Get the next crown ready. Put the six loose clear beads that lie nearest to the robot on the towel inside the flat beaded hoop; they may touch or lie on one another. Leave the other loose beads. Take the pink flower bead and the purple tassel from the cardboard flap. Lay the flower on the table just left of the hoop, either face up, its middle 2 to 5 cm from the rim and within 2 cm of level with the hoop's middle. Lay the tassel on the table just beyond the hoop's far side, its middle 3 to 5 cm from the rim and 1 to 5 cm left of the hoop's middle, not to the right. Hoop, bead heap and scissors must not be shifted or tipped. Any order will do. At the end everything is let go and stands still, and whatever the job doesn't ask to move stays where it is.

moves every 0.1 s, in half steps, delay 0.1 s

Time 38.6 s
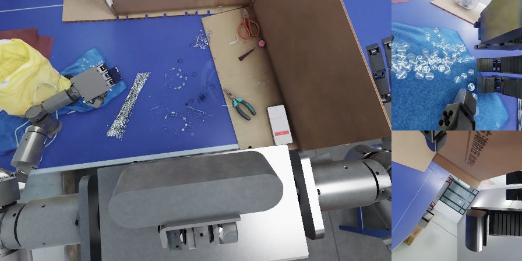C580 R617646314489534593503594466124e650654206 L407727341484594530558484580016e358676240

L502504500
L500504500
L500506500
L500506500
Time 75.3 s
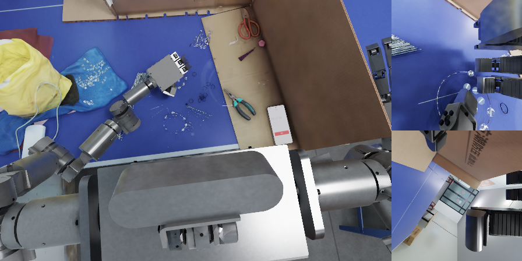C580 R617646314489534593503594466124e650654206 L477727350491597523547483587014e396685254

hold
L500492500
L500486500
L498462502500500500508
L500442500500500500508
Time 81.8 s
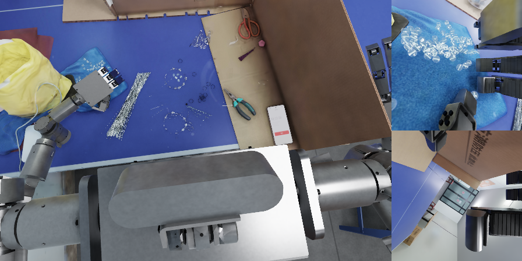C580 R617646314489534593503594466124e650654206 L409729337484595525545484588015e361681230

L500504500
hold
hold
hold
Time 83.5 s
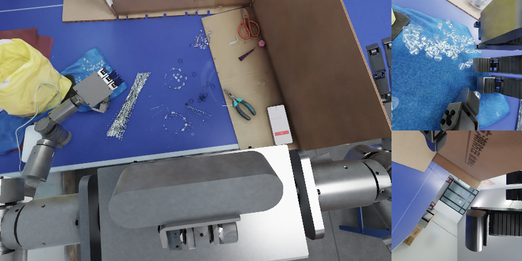C580 R617646314489534593503594466124e650654206 L408729337484595526545484588008e361681229

L498468502
L498460502
L500478500
L498496500
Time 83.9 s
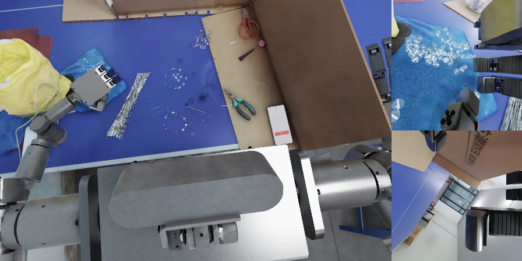C580 R617646314489534593503594466124e650654206 L409723336484595526546484587008e358679229

hold
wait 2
L515504506500498498500e509506505
L553510525499494492500e530518520
L608516541498492486500e558528539
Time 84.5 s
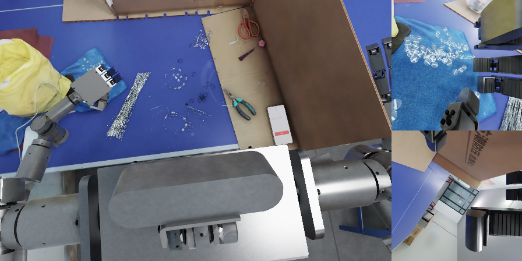C580 R617646314489534593503594466124e650654206 L413725338486596525543484589008e363681231

L658514547498492486500e580532554
L694504541495498489500e595526566
L712490527497506494500e598516572
L700478512500510500500e590502569
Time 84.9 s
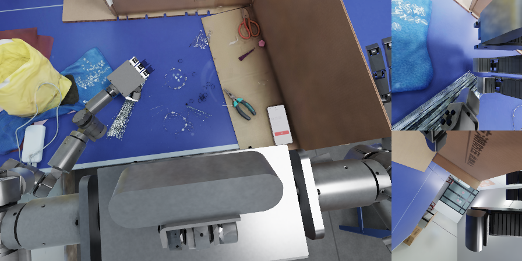C580 R617646314489534593503594466124e650654206 L447727346492597522540483590008e377685241

L661472497502512504500e572494555
L599478496502508504500e544494534
L538490499e516496514
L506498501
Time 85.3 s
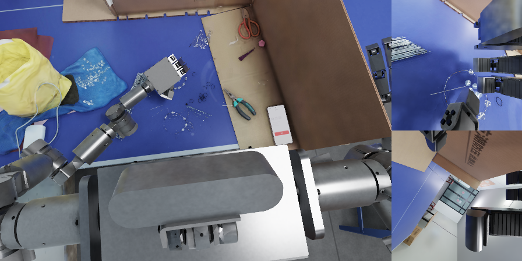C580 R617646314489534593503594466124e650654206 L477723346491597524547483587008e390685251

hold
hold
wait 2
R500500500500500500481 L500512500
R500498500500500500481 L500522500
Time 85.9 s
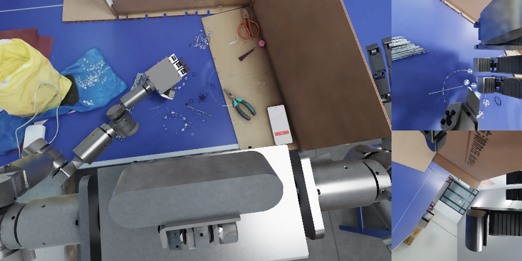C580 R617646314489534593503594466113e651654206 L476723346491597524547483587008e391685251

L500524498
Re515486506 L502516498
Re515486506 L502504500500502498509e515506490
L502500500500502498509e511506491
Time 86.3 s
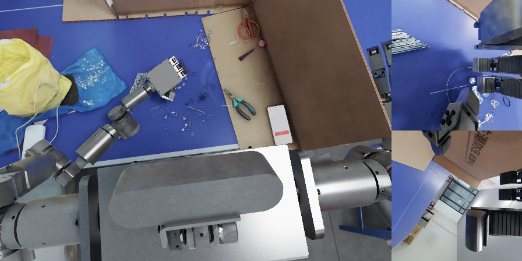C580 R617646314489534593503594466103e652653206 L476727346491597524547483587010e393686251

hold
hold
hold
hold
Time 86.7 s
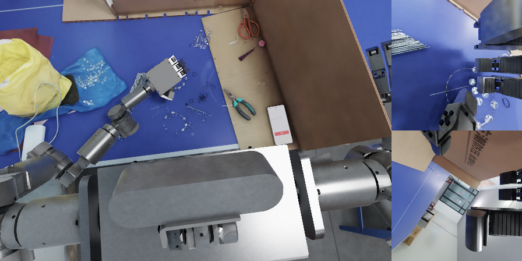C580 R617645314489534593503594466103e652653206 L476727347492597524547483587014e394687250

L500492500
L500486500
L500484500500500500508
L498484500500500500508
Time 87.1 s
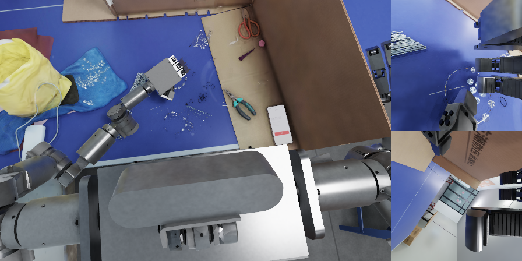C580 R617645314489534593503594466103e652653206 L476725346492597524547483587016e393686250

L498484500
L500486500
L500488500
L500490500
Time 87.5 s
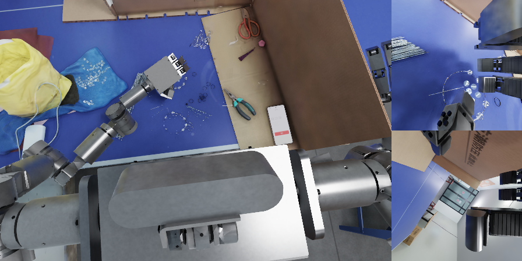C580 R617645314489534593503594466103e652652206 L476722346493597523547483587021e391686251

L500490502
Re508492503 L500490502
Re508492503 L498492500
L498492500e500502496
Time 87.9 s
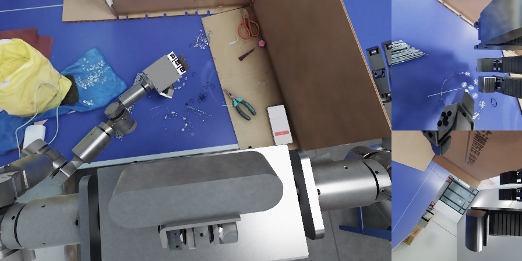C580 R617645314489534593503594466103e653652207 L476720346493597523547483587021e390685251

L500494500
L500496502
L500494500
L500494500
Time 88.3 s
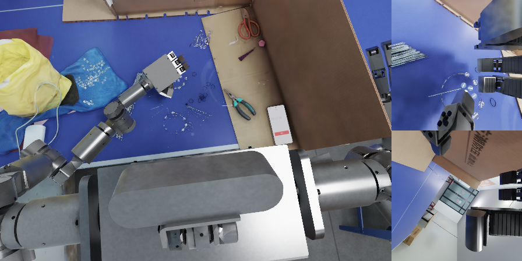C580 R617645314489534593503594466103e653652207 L476719346492597523547483587021e390685251

L500496500
L498496500
L498496500
L500496502
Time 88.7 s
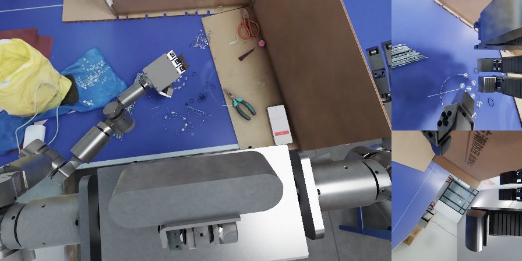C580 R617645314489534593503594466103e653652207 L476717346493597523547483587021e389685251

L500494502
L500494500
L500496500
L500496500
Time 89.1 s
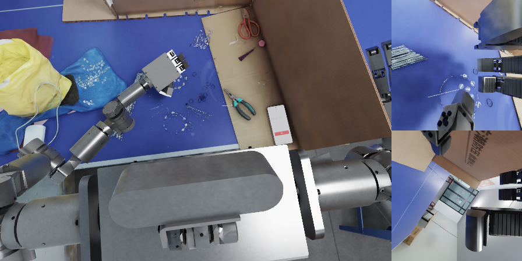C580 R617645314489534593503594466103e653652207 L476716346493597523547483587021e388685252

L500496500
hold
hold
hold
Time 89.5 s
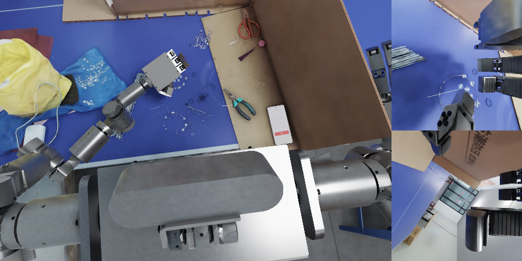C580 R617645314489534593503594466103e653652207 L476716346493597523547483587021e387685251

hold
L488500501500496500500e495502495
L460504501496490498500e484506482
L421508501491482495500e468508464
L383510498491474495500e452508446
L356508491491470495500e440506432
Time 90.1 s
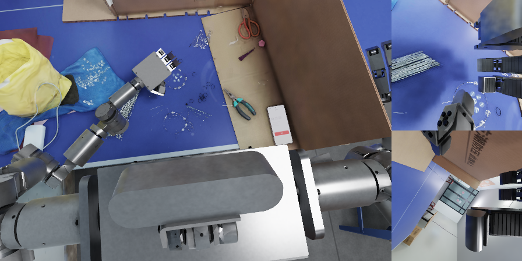C580 R617645314489534593503594466103e653652207 L464716346493598519537485592021e382685246

L341500481490468497500e431498421
L334486470496470500500e425488417
L344470459500474504500e422476414
L367454450500478504500e423464422
